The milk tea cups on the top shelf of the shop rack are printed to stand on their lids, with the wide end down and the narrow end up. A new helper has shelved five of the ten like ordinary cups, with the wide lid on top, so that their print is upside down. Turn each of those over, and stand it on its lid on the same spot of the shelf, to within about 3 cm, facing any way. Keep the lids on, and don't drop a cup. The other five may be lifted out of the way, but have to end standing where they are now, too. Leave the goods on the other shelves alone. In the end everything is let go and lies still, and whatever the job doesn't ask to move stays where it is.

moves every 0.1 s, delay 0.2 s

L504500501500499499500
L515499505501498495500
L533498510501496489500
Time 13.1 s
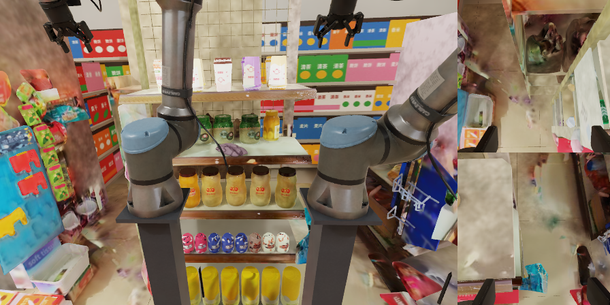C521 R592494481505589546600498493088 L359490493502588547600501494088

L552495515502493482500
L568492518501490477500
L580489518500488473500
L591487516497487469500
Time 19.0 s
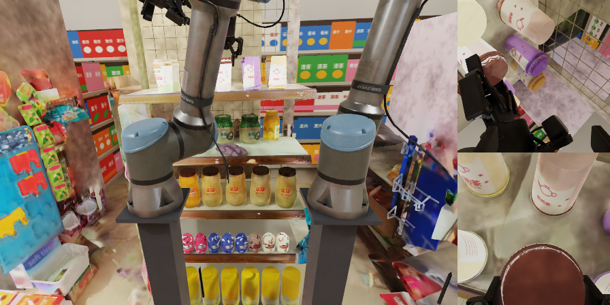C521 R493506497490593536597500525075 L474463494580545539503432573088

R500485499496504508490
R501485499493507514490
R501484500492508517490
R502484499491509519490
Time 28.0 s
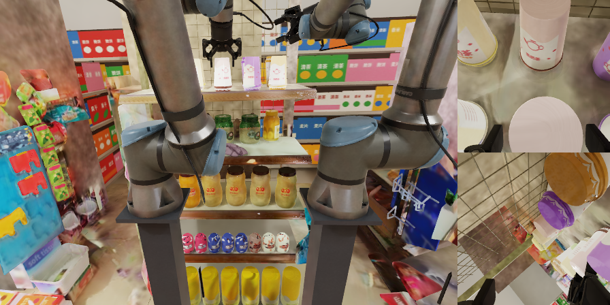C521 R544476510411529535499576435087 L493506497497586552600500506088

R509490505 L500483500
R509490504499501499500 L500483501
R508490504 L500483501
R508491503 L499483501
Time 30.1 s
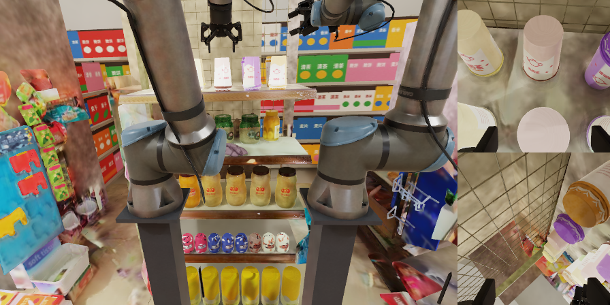C521 R563469517416532544495576435087 L493494497497586552600500506088

hold
hold
hold
L506498505
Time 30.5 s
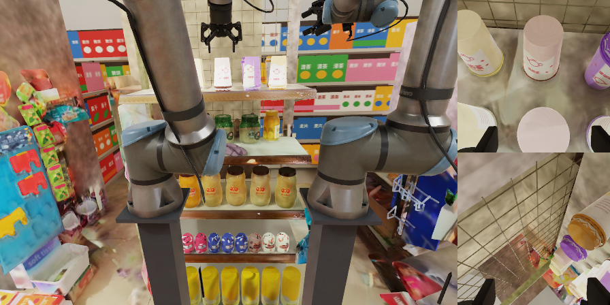C521 R573469520419533548493576436087 L493494497497586552600500506088

L521494518501502500500
L545489536501503500500
L569489549501505500500
L590494554500505500500
L601503551501505500500
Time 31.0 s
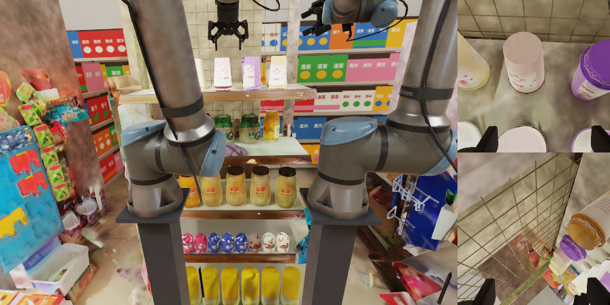C521 R572469520419533548493576436087 L503491505498585553600500503088

L603510543501505500500
L589514530501504500500
L561512517
L528507506
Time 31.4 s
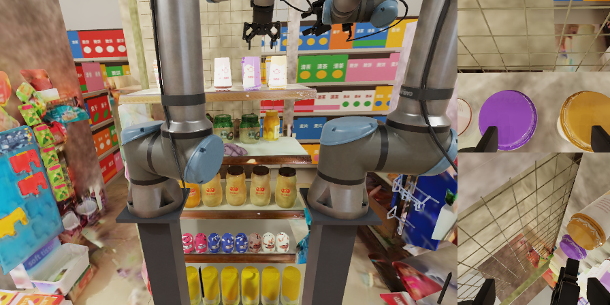C521 R572469520419533548493576436087 L542493524502584554600500496088

L507502501
hold
hold
hold
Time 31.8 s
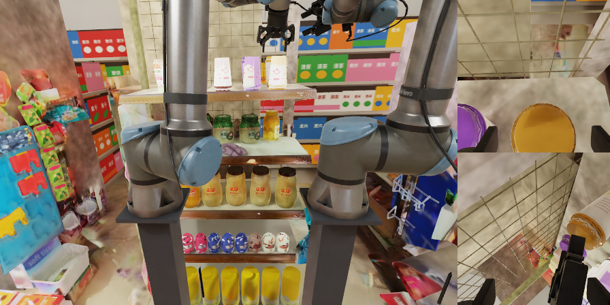C521 R572469520419533548493576436087 L549494526502584554600500495088

L500506499
L501511499
L501515499
L501515500
L500516500
L500516500
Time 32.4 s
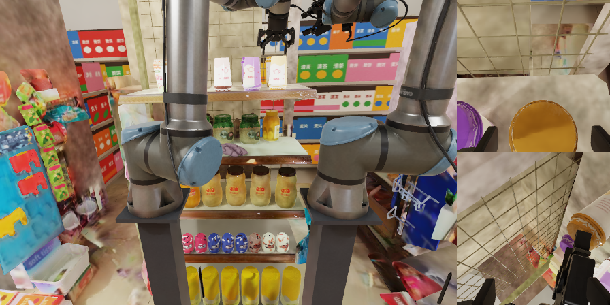C521 R572469520419533548493576436087 L549498525502584554600500495088

L500516500
L500516500
L500513500
L500511500
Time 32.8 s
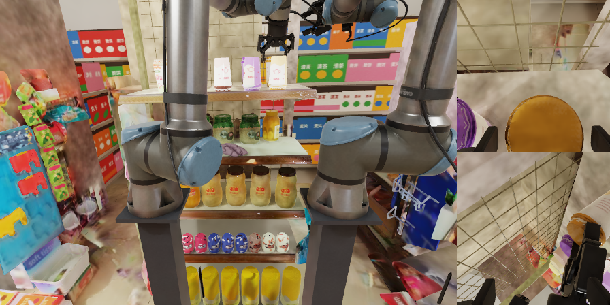C521 R572469520419533548493576436087 L549503525502584554600500495088

L500506500500500500460
L500504500500500500460
L500502500500500500460
L500502500500500500460
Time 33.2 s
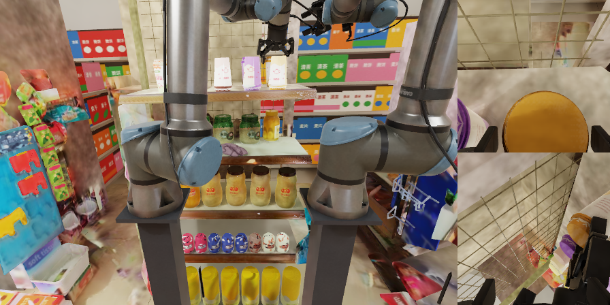C521 R572469520419533548493576436087 L549506525502584554600500495076

L500496500500500500460
L500491500500500500460
L500487499497498495490
L500485499495496490490
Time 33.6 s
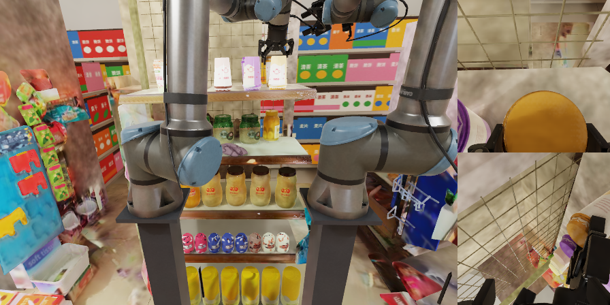C521 R572469520419533548493576436087 L549506526502584554600500496076

L500484499492494484490
L500484499492493482490
L500484499491492480490
L500484499491492480490
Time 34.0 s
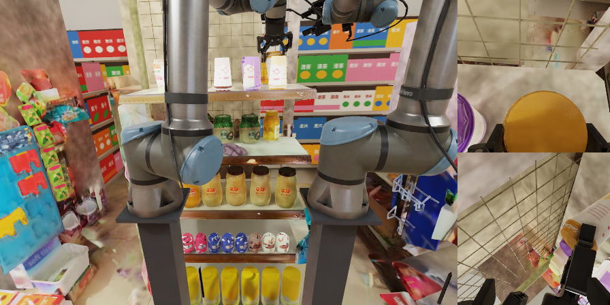C521 R572469520419533548493576436087 L549500525513587547599484502076

L500484499490492481490
L500484499490492481490
L499483499490492481490
L499483499491492480490
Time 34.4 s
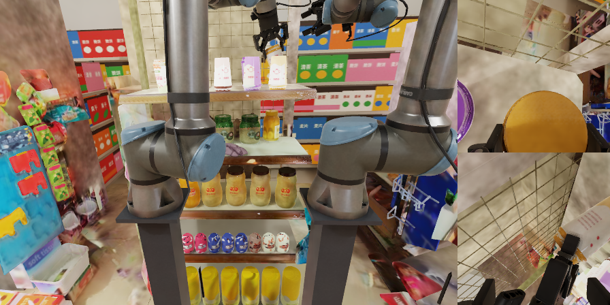C521 R572469520419533548493576436087 L549496525528588540592464514076

L499485498491492480490
L499485498490492480490
L499484498490492481490
L499484499490492481490
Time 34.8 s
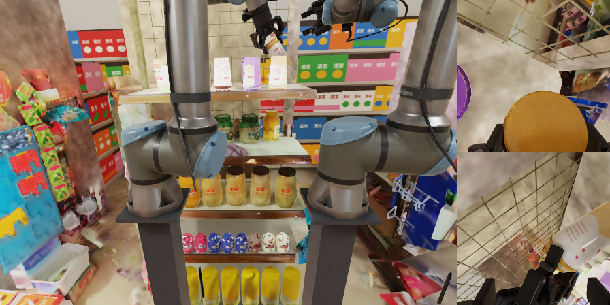C521 R572469520419533548493576436087 L549491524546583533579445528076

L499485499491492481490
L499484499491492480490
L499484498491492481490
L499484498490492481490
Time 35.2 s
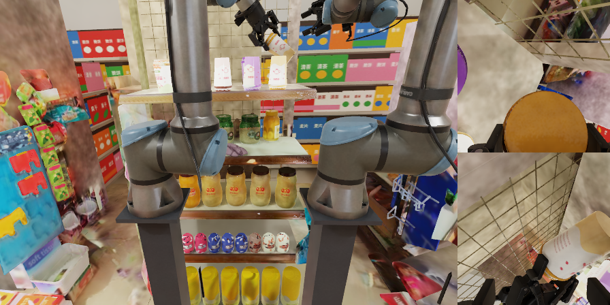C521 R572469520419533548493576436087 L549485524563572528558431544076

L499484499490492481490
L499484500490492480490
L500484500490492480490
L500484499491492480490
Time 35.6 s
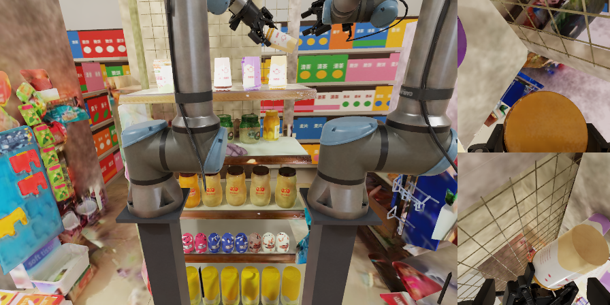C521 R572469520419533548493576436087 L549479524576558527535426558076

L500483499491492481490
L500483499491492481490
L500489500493495488490
L500496500497498494490
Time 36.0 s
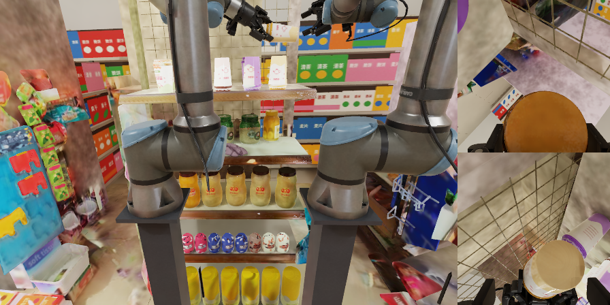C521 R572469520419533548493576436087 L549473523586542530511428568076

hold
hold
hold
hold
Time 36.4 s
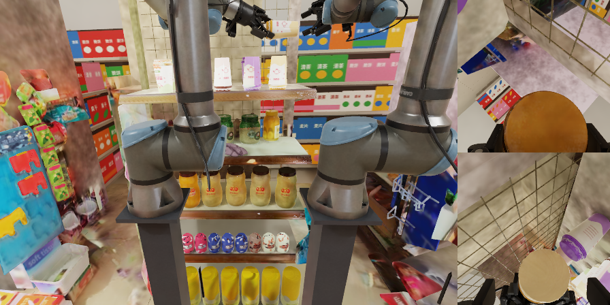C521 R572469520419533548493576436087 L549472523587538530506429570076

R495501501499499500500
R490503502
R486504503498498500500
R486504504498499501500
R486504504
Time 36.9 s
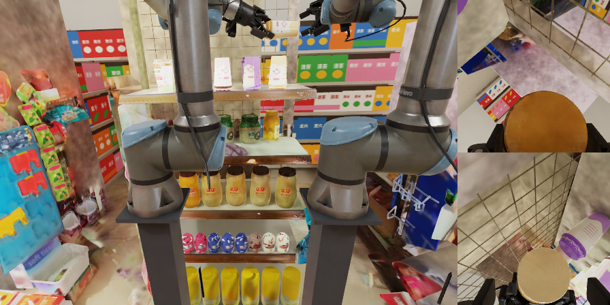C521 R570470520418533547494576435087 L549472523587538530506429570076

R486504504
R486505504499500500486
R486505504499500500486
R489504503499500500486
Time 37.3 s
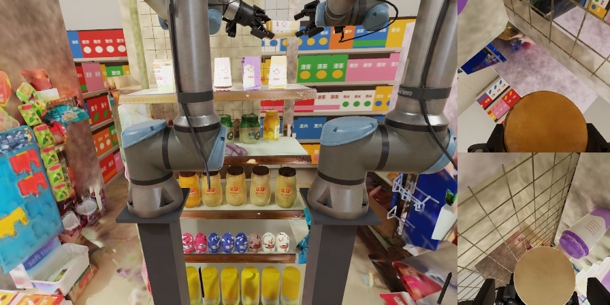C521 R564471522417533546494575434087 L549472523587538530506429570076

R492504502
R496503502500500500460
R497502501500500500460
R499502501500500500460
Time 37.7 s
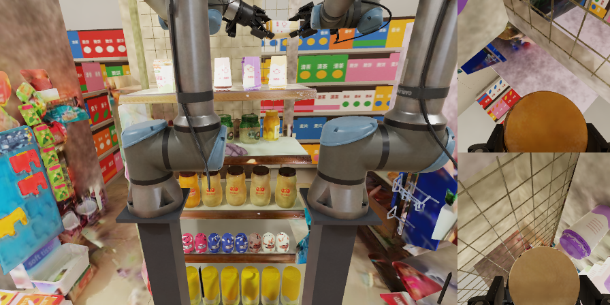C521 R561472522417533545494575434073 L549472523587538530506429570076

R500501500499500500460
R500501500500500500460 L500500500500500500514
R500501500500500500460 L499500500500500500512
L494499500500500500512
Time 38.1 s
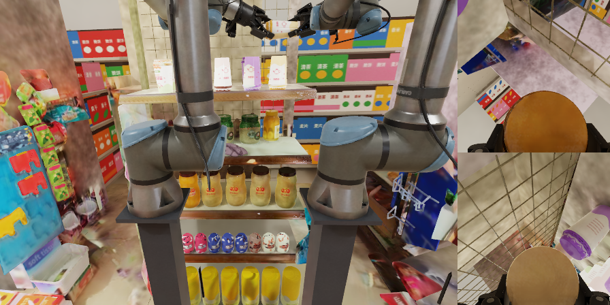C521 R561472522417533545494575434061 L549472524587538530506429570076

L490499501500500500510
R504502500 L485499501
R508502500 L484500501
R507508500502497492490 L483500501
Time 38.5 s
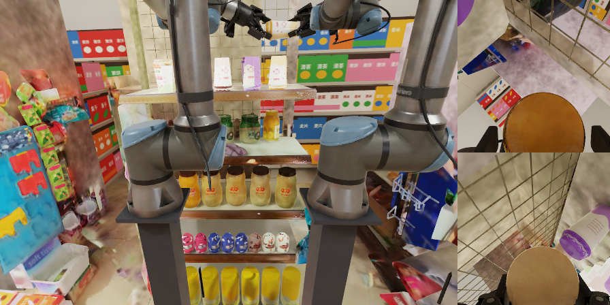C521 R561472522417533545494575434061 L546472524587538530506429570087

R504513500504494484490 L484500501
R499516500506492478490 L484499501
R498515500506493478490 L483499501
R496515500506493478490 L483499501
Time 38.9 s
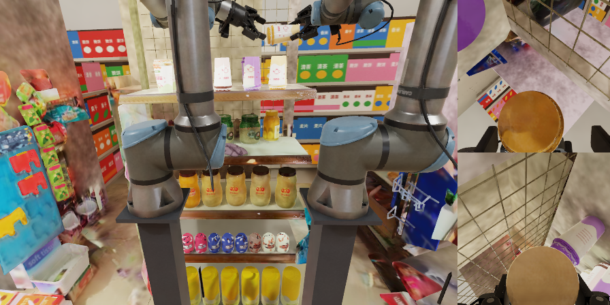C521 R563477522421544542509577436061 L540472524587538530506429570087

R496514501506492478490 L484500500
R494514501506492479490 L484501500
R493513502507492479490 L484501499499500500500
R492513501507493479490 L483501500
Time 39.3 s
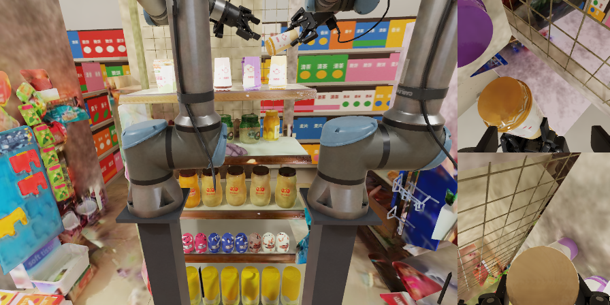C521 R561482522430560539532575443061 L535472525587538530506429570087

R492511502506492478490 L484500499
R492511502506492478490 L484499500499500500500
R491511503506492478490 L484499499
R491511502507493479490 L484499500
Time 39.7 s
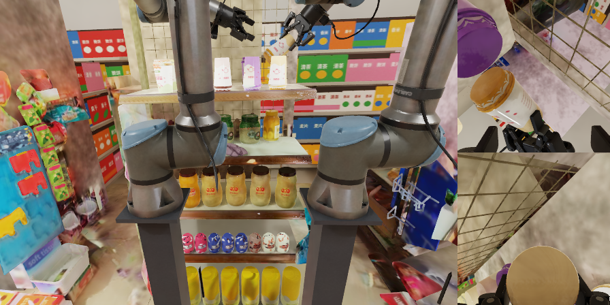C521 R558488523446576537560565453061 L529473525588538530506430571087

R491511502506493479490 L484500500
R491511502506492478490 L484500500499500500500
R491512503505492478490 L484500500
R491511503506492478490 L484499500
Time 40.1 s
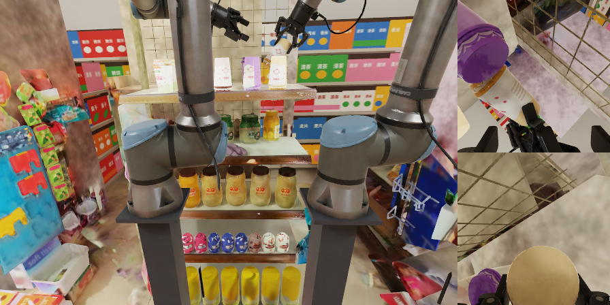C521 R555493524464585539579550464061 L523474525588539529506431572087

R491512502506493479490 L485499500
R492513502506492479490 L485499499500500499500
R493512502506492479490 L486499499
R495513502506492478490 L487499500499500500500
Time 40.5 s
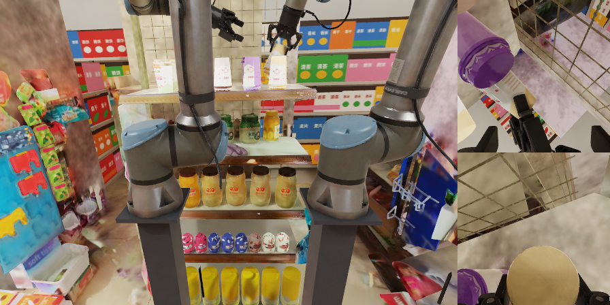C521 R551497525484589543593528475061 L517474525588539529506432573087

R495514501506493478490 L488499500
R496515501505494483490 L488499500
R497514501503496488490 L488501500499500500500
R499511501502498495490 L489499500
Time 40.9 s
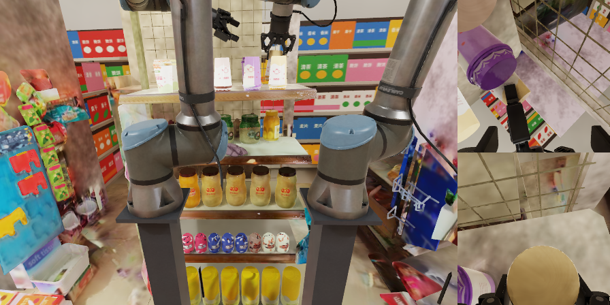C521 R550502525501588548599507485061 L513474525588539528506432574087

R500508501 L489499500
R501506501 L489500500
R501503500 L490500500499500499500
R501502500500500500514 L491500500
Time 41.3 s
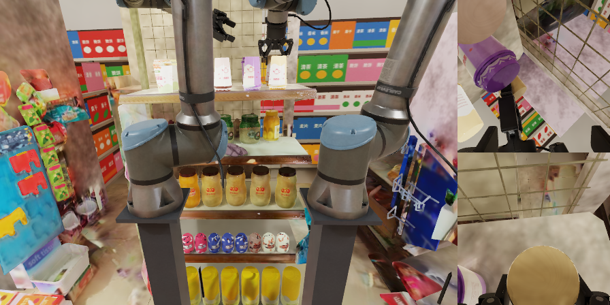C521 R549506525506586550599500488061 L509474525588539528506433574087

R500501500500500500513 L491499500
R500499501500500500513 L491500500
R500498501500500500509 L491500500
R500492501 L491497500499500500500
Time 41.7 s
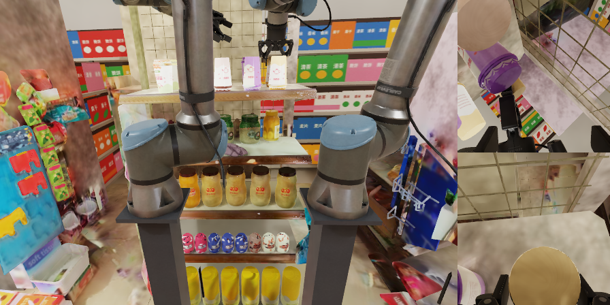C521 R549507525506587550599500488069 L506474524588538527506434575087

R500486501 L491494500
R501482501 L492491500
R501482500 L493491500499500500500
R501482500501500500514 L493491501
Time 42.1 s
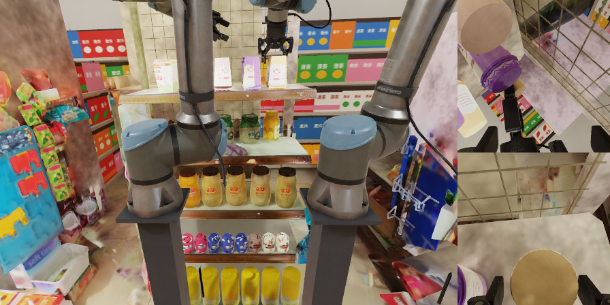C521 R549504525506587549599500488074 L503473524588538527505434575087

R500482500501500500514 L493491501
R500482501501500500514 L493492500499500500500
R500482501 L494492500
R500487501 L496495500
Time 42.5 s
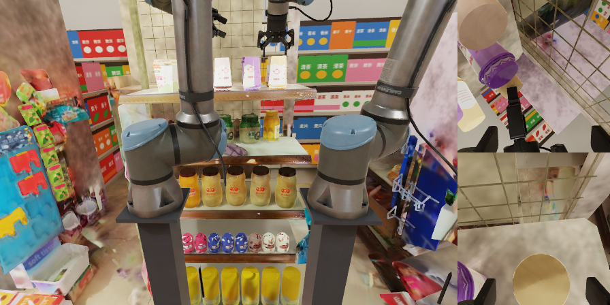C521 R549497525507587550599500488087 L500469524588538527505435576087

R500494500 L498497500
R500499500
R500499501
hold
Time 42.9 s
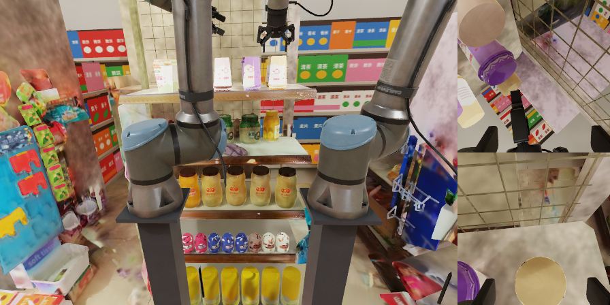C521 R549495525506586550599500488087 L499468524588539526505435576087

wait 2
R474499504499499500500
R423500506498498500500
R399501504498497500500
R432501501
R479501499
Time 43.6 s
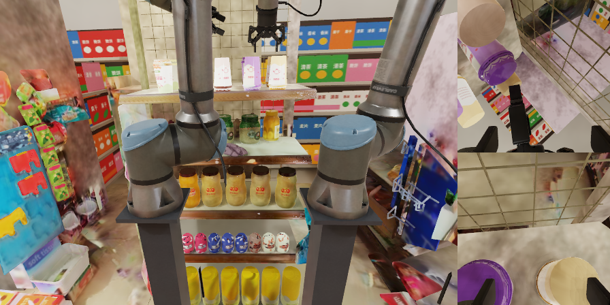C521 R528494527505587549599500490087 L499468524588539526505436576087

hold
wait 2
R500506500
R499511500
R499515500
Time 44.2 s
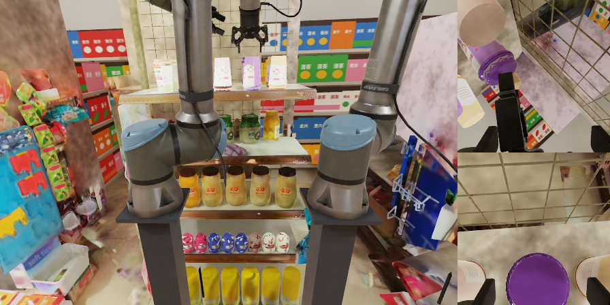C521 R523495527505587549600500490087 L499468524588539526505436576087

R499515499
R499515499
R499515500
R499515500
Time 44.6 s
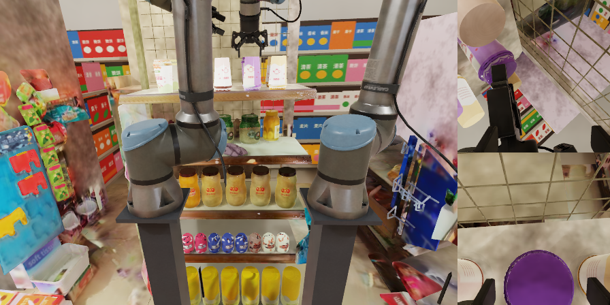C521 R522499527505587549600500490087 L499468524588539526505436576087

R500515500
R500513500
R500510500
R500506500500500500460
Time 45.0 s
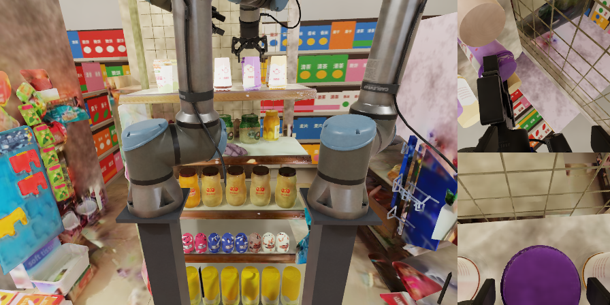C521 R522504526505587549600500490087 L499468524588539526505436576087

R500504500500500500460
R500501500500500500460
R500501500500500500460
R500496500499500500460
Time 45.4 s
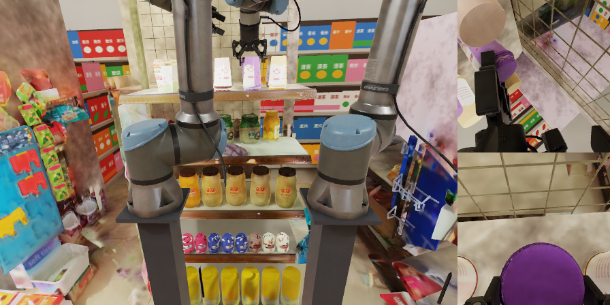C521 R522506527505587549600500490076 L499468524588539526505436576087

R500490500499500500460
R500485500498502505490
R499485500497503511490
R500485500496506517490
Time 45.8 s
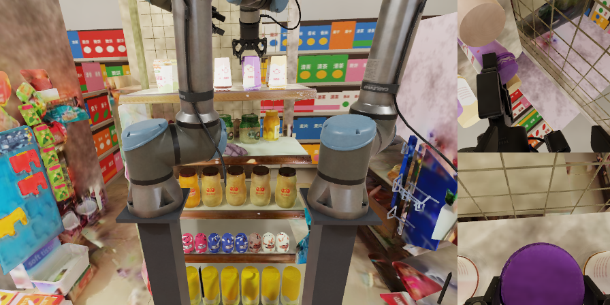C521 R522504526505588548600500490076 L499468524588539526505436576087

R499483499495506520490
R500483499495507521490
R500483499494507521490
R500483500494508521490
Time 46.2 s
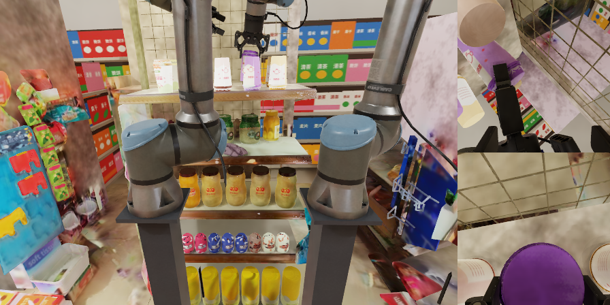C521 R522500526490590543597519483076 L499468524588539526505436576087

R500483500494508521490
R500484499494507521490
R501484499494507521490
R501484499494507521490
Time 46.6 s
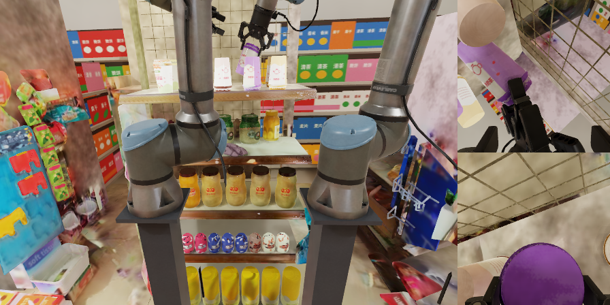C521 R522493526468587538585544471076 L499468524588539526505436576087

R501485499494507521490
R501486499494507520490
R501486499494507520490
R501485499494507521490
